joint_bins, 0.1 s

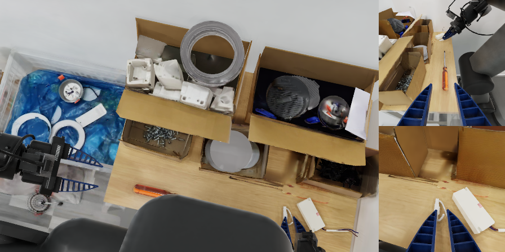R joints 50 -16 7 -108 72 -17 -18, 166 -237 17, 78 21 -59, 25 -97 0, 16. L joints 5 80 -41 -95 -22 -61 50, 165 212 152, 3 -93 -36, -100 -3 0, 38. Camera 120 -5 1146, 19 4 -98, 23 -97 0

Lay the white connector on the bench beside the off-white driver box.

126 125 130 130 118 131 120 0 128 128 128 128 128 128 128 96
